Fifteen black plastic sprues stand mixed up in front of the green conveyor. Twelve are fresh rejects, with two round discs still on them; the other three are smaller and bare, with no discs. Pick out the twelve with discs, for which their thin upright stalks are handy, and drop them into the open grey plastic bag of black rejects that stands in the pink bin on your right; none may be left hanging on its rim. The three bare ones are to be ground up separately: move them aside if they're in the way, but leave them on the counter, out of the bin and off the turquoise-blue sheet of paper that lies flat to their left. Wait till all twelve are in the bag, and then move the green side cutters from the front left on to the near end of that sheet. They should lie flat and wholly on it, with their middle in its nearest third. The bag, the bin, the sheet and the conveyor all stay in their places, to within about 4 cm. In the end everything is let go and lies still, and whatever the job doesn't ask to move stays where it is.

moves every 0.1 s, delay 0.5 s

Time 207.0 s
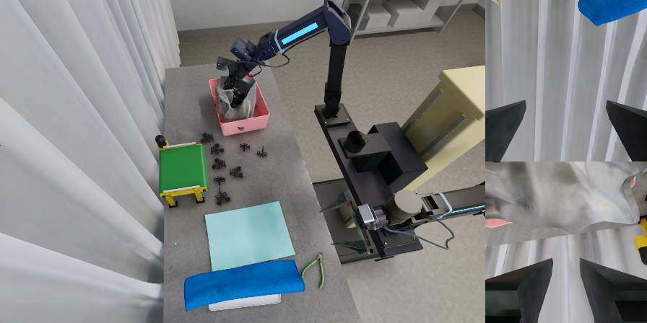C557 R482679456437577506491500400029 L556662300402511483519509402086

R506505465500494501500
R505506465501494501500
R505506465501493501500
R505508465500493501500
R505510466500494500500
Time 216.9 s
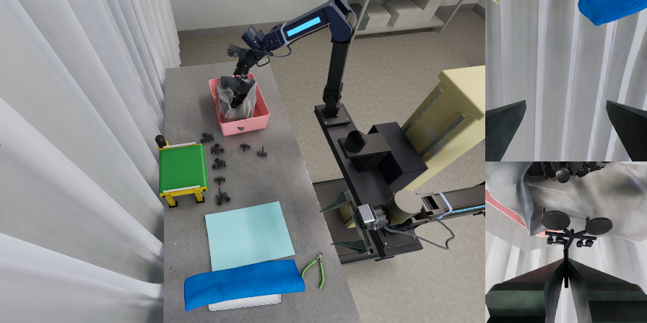C557 R492680482438577516476500403004 L556662300402511483519509402086

R499497490500500500519
R499497479500499500500
R499496468500496500500
R500497465500495499500
R501498464500494499500
R502500463500494499500
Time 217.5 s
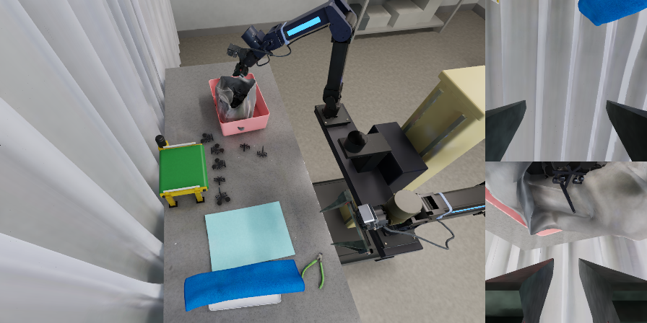C557 R491680481438577515476500403029 L556662300402511483519509402086

R502501463500495499500
R502501463500495500500
R502502464500495500500
R502503465500495500500
R502504464500495500500
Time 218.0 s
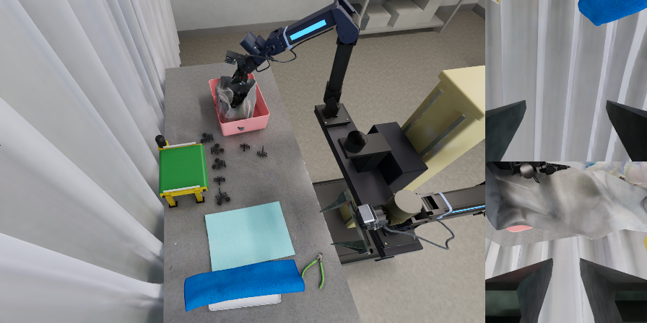C557 R490678464436577508488500401029 L556662300402511483519509402086

R502504464500494500500
R501506465501494500500
R501507466501495501500
R502510466500495501500
R502513466500495500500
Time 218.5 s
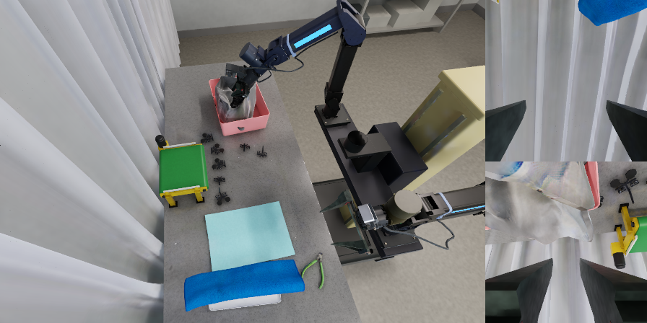C557 R490680445436577500500499400029 L556662300402511483519509402086

R501515467500495500500
R500516467501495500500
R500518469501495500500
R500519469500494500500
R499521471500495500500
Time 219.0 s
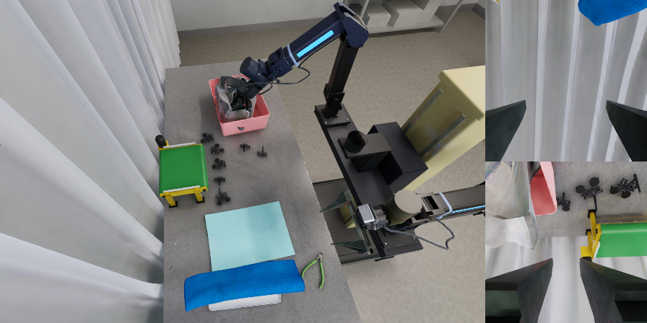C557 R491683427436577492512499401029 L556662300402511483519509402086

R498522471500495500500
R497525473501494500500
R495526476501494501500
R493527478500494501500
R492527478500494501500
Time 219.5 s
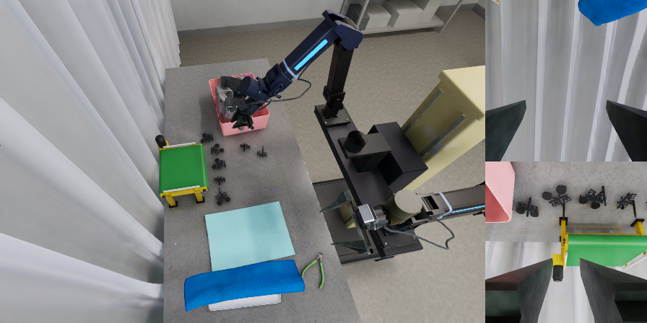C557 R490691411438577484524499403029 L556662300402511483519509402086

R491527482500495501500
R491524486500496501500
R492520490
R494516493
R495514495
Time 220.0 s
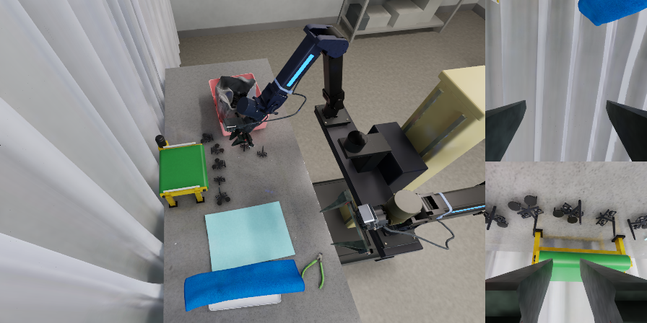C557 R489705400441578479533499406029 L556662300402511483519509402086

R496512497
R497509498
R498508498
R497508499
R498509499
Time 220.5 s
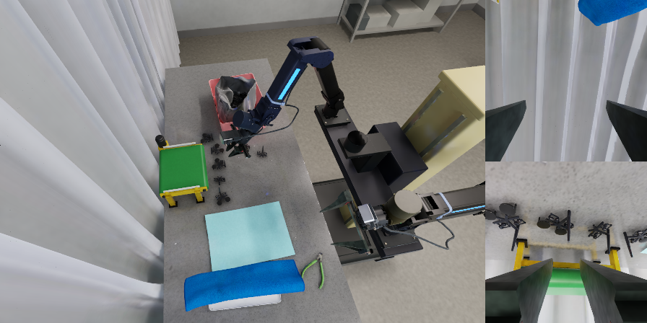C557 R485714395441577476537499407029 L556662300402511483519509402086

R498509499
R499507499
R500504500
R501502500
hold
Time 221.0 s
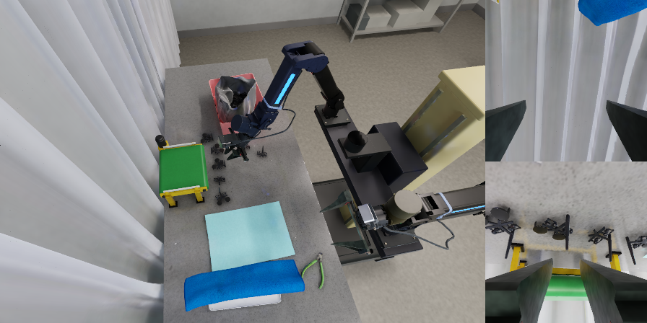C557 R484718394441577476537499407029 L556662300402511483519509402086

R501502501
R501502501
R501502501
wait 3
R497510499
R493520497
R490524496
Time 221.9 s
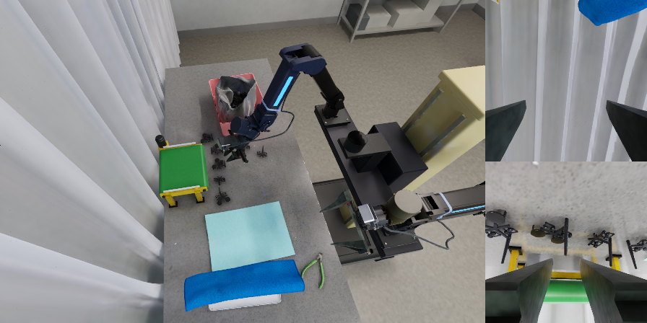C557 R483719393441577476537500407029 L556662300402511483519509402086

R489520496
R492510497500500502470
R496502499500500501470
R497498499500500501484
R499499499
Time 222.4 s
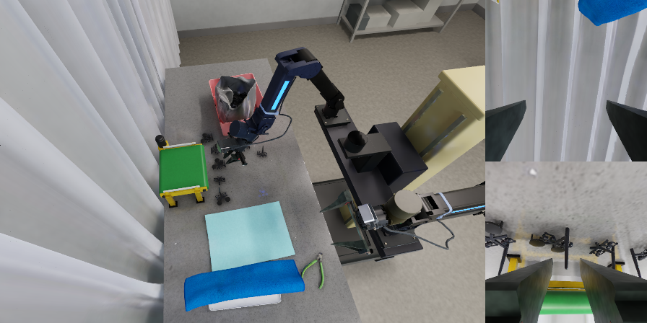C557 R482726392442578476537500407029 L556662300402511483519509402086

R499499500
hold
R503488501
R506476502
R509459506
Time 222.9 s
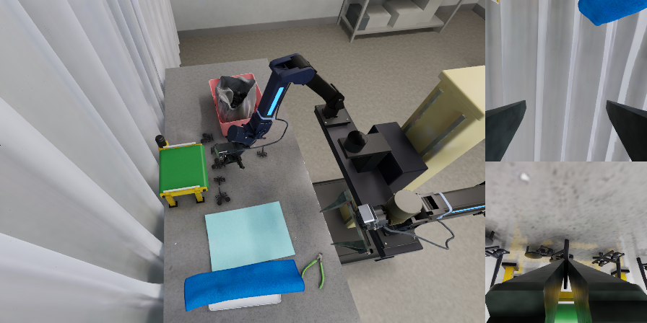C557 R480729392441577476537500407004 L556662300402511483519509402086

R511449509500502500496
R512444517500503500496
R512443522500505499496
R511446529500507498496
R509448534501509498496
R508453541501509498496
R506455545501509498496
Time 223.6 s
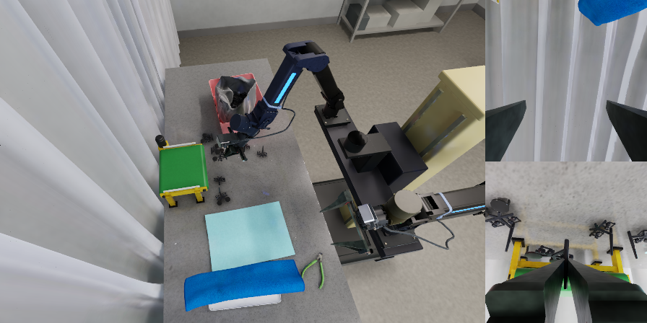C557 R483709394439576477536500407004 L556662300402511483519509402086

R503462544500508499496
R503469542500508499496
R503477537500507499496
R502480534500507500496
R501484534500507500496
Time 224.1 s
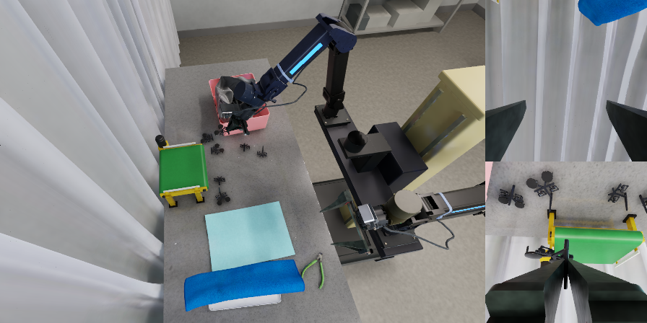C557 R486685412437576486522500402004 L556662300402511483519509402086

R500486535499507500496
R500489536499507500496
R500491535500507500496
R500493536500507501496
R500495536500507501496
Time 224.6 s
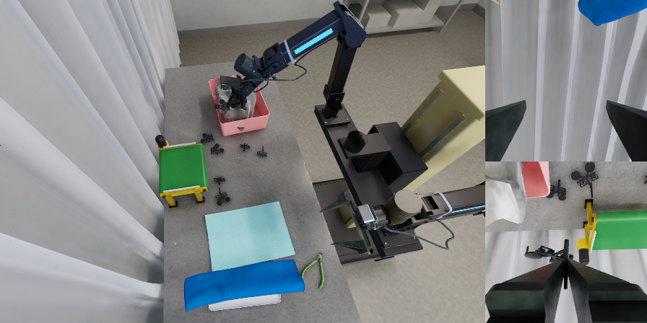C557 R486674431436577496507501400004 L556662300402511483519509402086

R500498536500507501496
R500500536500507501496
R500504536500507501496
R499504536500508501496
R499505535500507501496
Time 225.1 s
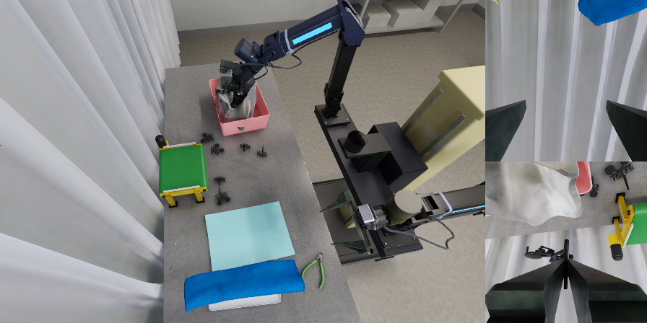C557 R486672449437577505493500400004 L556662300402511483519509402086

R499506532500507501496
R499503521500504502496
R498502517
R499503516500500501496
R500505515
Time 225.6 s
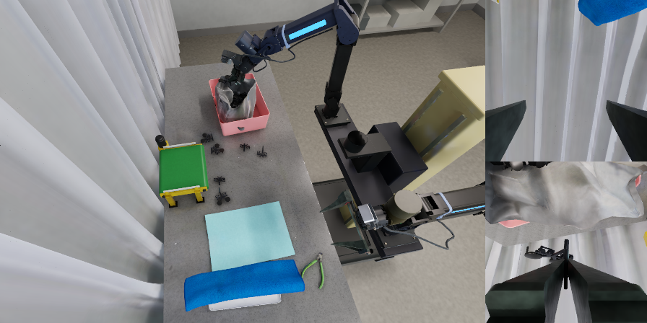C557 R487675467439578514478501402004 L556662300402511483519509402086

R499502512
R498500509500499502496
R498500508
R498501506
R499502506
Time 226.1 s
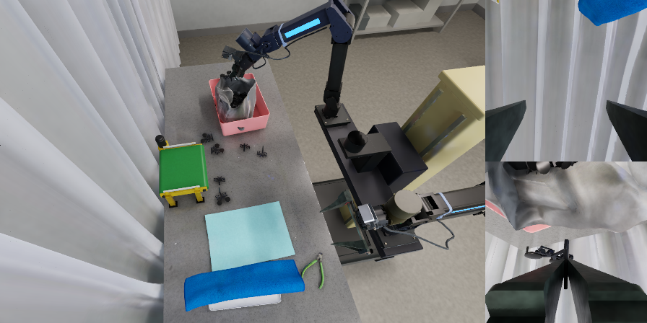C557 R488679476440578518473501404004 L556662300402511483519509402086

R499501506
R499501506
R499499503
R498497501
R498497499
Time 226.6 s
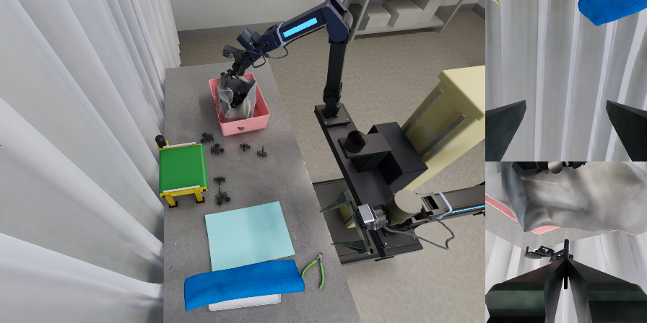C557 R487680480439577518473500404004 L556662300402511483519509402086

R498497499
R498497499
R498497499
R499497500
R499498500
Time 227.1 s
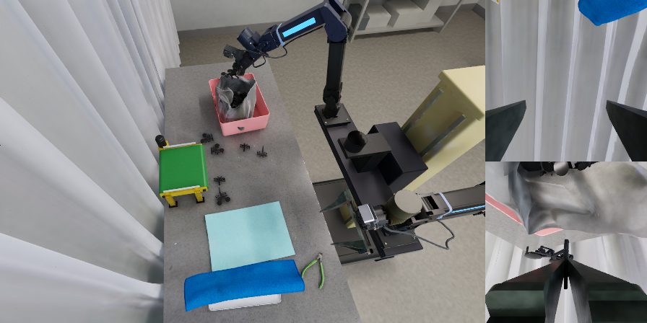C557 R488681482439577518473500404004 L556662300402511483519509402086

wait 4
R500498500500500500527
R500496500500500500527
R500497490500500500519
R500498480500499499500
R500499468500496499500
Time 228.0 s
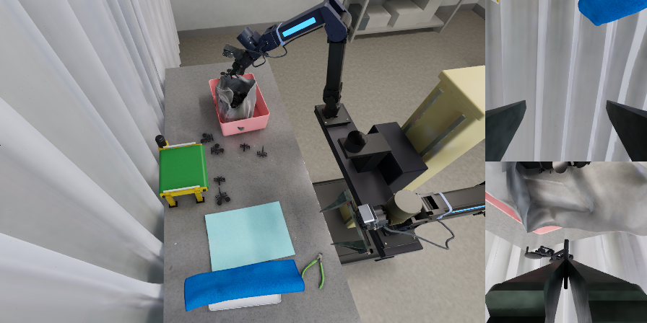C557 R487681482438577517474500404004 L556662300402511483519509402086

R501501465499495499500
R501502463499495499500
R501502463500495499500
R501502463500495499500
R501502464500495499500
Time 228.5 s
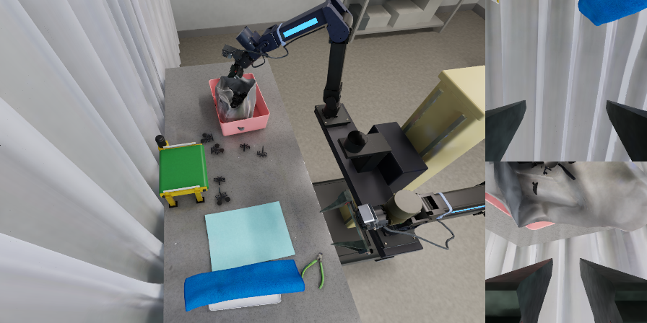C557 R486678475437576515478500402029 L556662300402511483519509402086

R501503464500495499500
R501504464500495499500
R501504465501496500500
R500505465501496500500
R500506465500495500500
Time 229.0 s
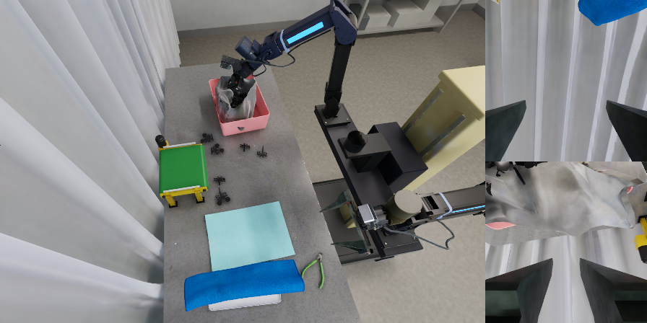C557 R485678456436576506489499401029 L556662300402511483519509402086

R500507465500495500500
R501509465500495499500
R501510465501495499500
R501512466501495499500
R501512466500496499500
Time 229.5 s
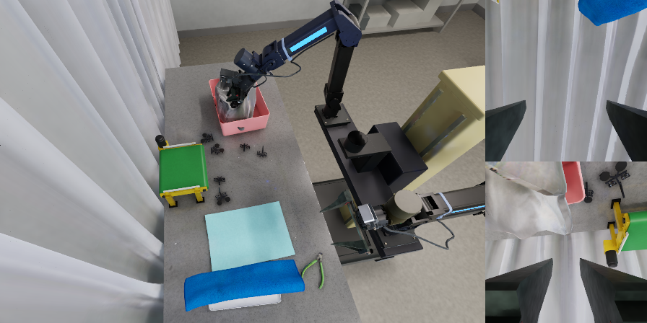C557 R485679438435576499501500400029 L556662300402511483519509402086

R501513466500496499500
R500512466501495499500
R499512466501495500500
R498512466500495500500
R499514467500495500500
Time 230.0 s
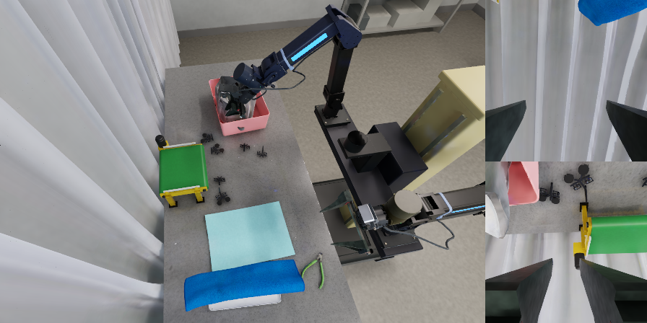C557 R485683420436576492512499401029 L556662300402511483519509402086

R499514467501495500500
R498515467501495500500
R498515467501495500500
R498517468501496500500
R498518468500496500500
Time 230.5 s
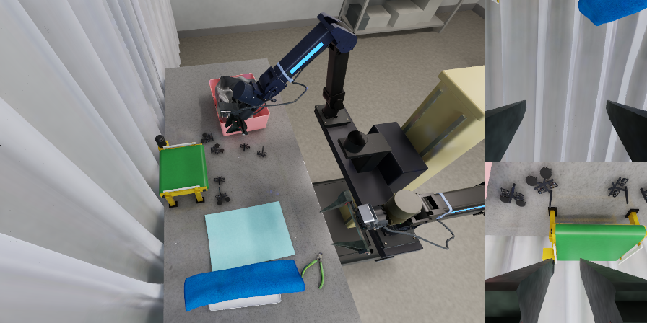C557 R485688402438577484524499403029 L556662300402511483519509402086

R498520469500495500500
R497521470501495500500
R497523470501494500500
R498524470501494500500
R497526472501495500500
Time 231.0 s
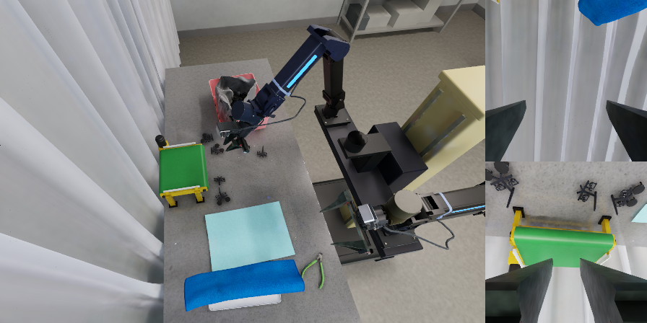C557 R484695385440577478534499406029 L556662300402511483519509402086

R496526474500496500500
R498519484
R497517489
R496517490501499500500
R497519490
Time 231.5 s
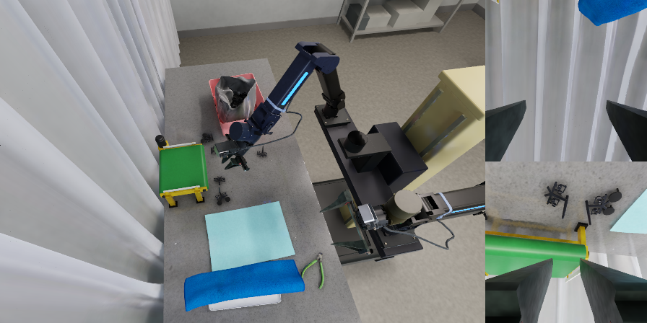C557 R483705370442576472543500410029 L556662300402511483519509402086

R499517493
R499512496
R499511498
R498512500
R498513500
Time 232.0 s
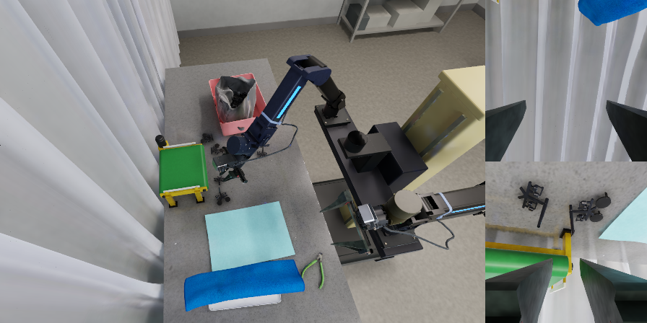C557 R481712363443576470546499411029 L556662300402511483519509402086

R498512500
R498512500
R499511500
R500509501
R501506501
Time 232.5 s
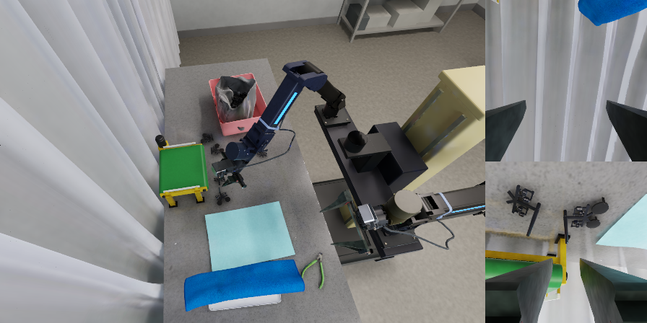C557 R480716361443576469547499412029 L556662300402511483519509402086

R501505502
R501506502
R501506503
R501506503
R501504502
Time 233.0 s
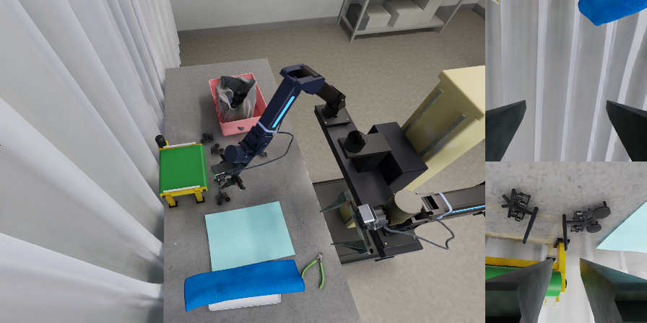C557 R479718360443576469547499412029 L556662300402511483519509402086

R501503501
R501502501
hold
hold
hold
R497511499
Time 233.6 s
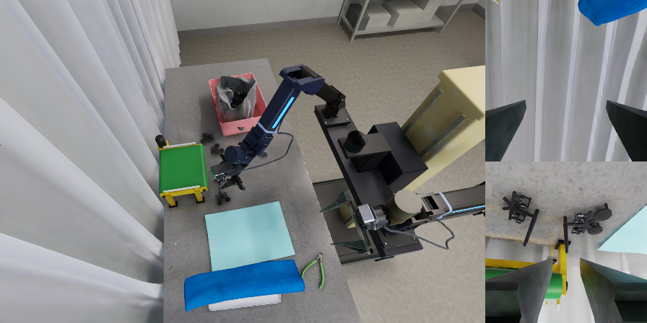C557 R479719361443576470546500411029 L556662300402511483519509402086

R494522497
R492525496
R490521496
R491509497499500501470
R495502499499500501470
R497497498499499501484
R498498498
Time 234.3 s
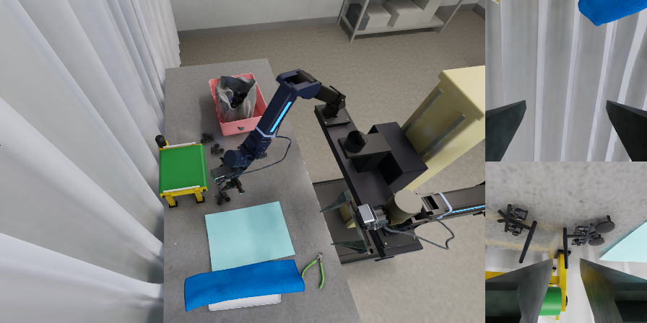C557 R478726360444578471546500411029 L556662300402511483519509402086

R499498498
R499498498
R502487501
R505476503
R508458509500501500496
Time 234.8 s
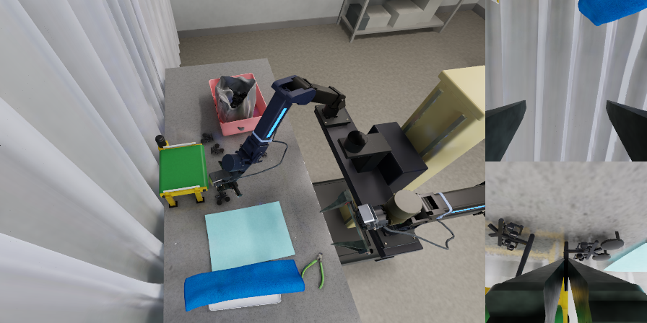C557 R476729360443577471546500411004 L556662300402511483519509402086

R510449515
R512446526500503500496
R513449535500504499496
R512453542501506499496
R512456546501507499496
R512464546501508499496
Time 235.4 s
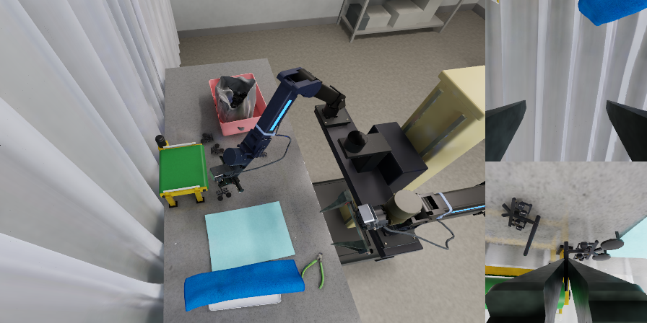C557 R478716362443577471545500411004 L556662300402511483519509402086

R511469546500508499496
R509476542500508499496
R508480538501508499496
R509484534501507499496
R509485535500508500496
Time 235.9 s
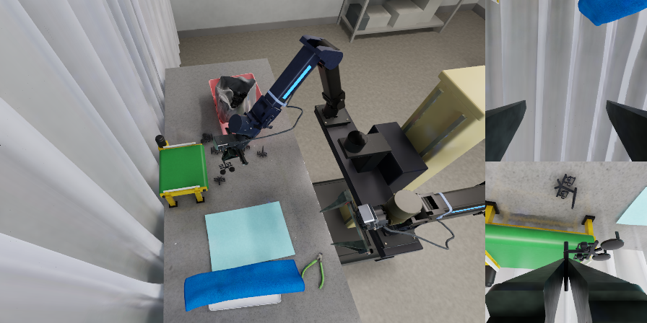C557 R483694381440576477536500407004 L556662300402511483519509402086

R508486537500509500496
R507486537500509500496
R507488538500509500496
R508490538501509500496
R508491538501508500496
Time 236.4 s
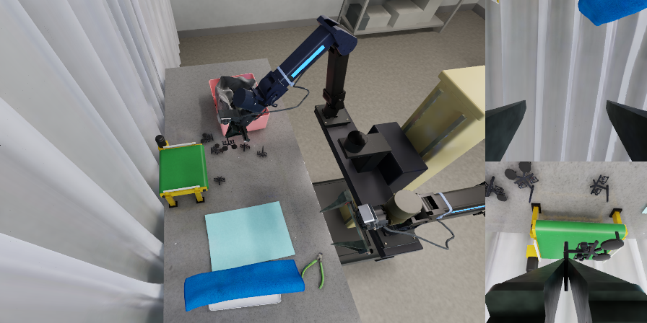C557 R486684399438577484524500403004 L556662300402511483519509402086

R508491538500508500496
R508492538500508500496
R509493536500507500496
R509494536500507500496
R509495536500507500496
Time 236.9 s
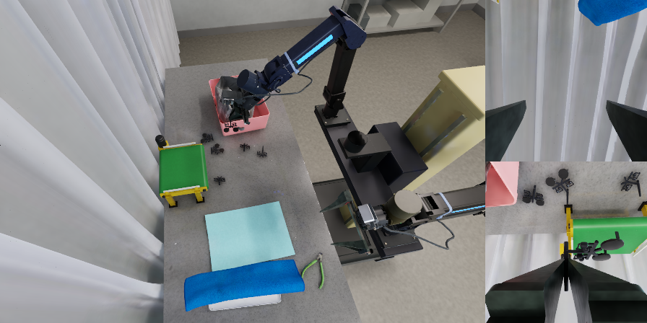C557 R489679417436577494510500400004 L556662300402511483519509402086

R509496536500507500496
R509497536500507500496
R509497536500507500496
R509498535500507500496
R509499535500507500496
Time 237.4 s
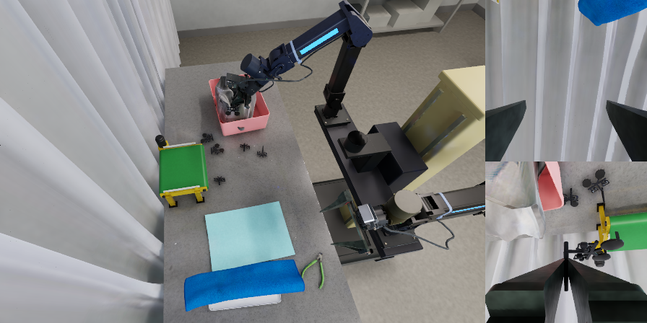C557 R492677436436576503495500400004 L556662300402511483519509402086

R509500535500507500496
R508500535500507500496
R508501535500507500496
R507502535500507500496
R506502534500506501496
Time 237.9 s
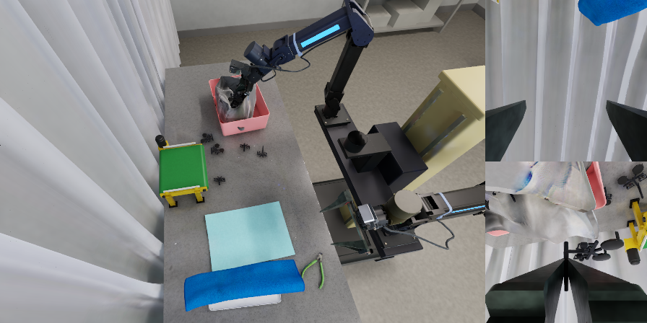C557 R495677454437577512481500402004 L556662300402511483519509402086

R503500521500503501496
R502499517500501502496
R502500516500501501496
R502500519
R502500515
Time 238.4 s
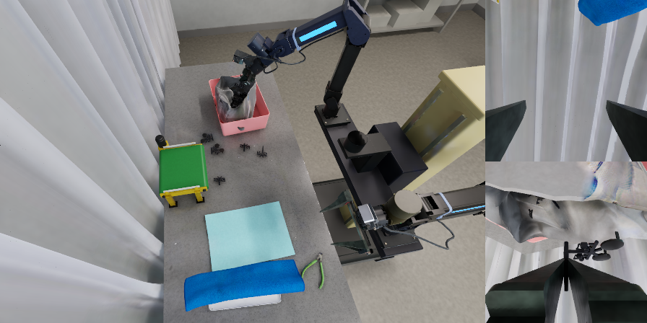C557 R499679472440578520468500405004 L556662300402511483519509402086

R501498511
R500498508
R499498507
R500498507
R500498507
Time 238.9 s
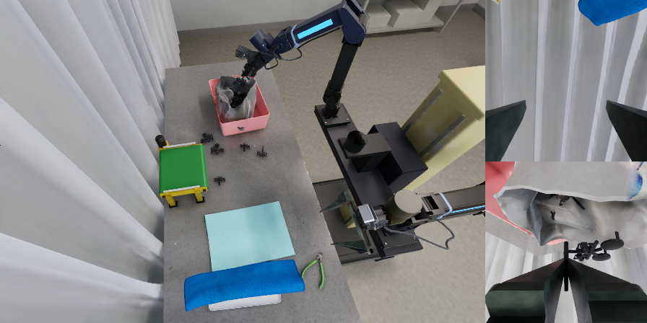C557 R501680480441578522465500406004 L556662300402511483519509402086

R500498507
R499498505
R499497502
R498497499
R499497499
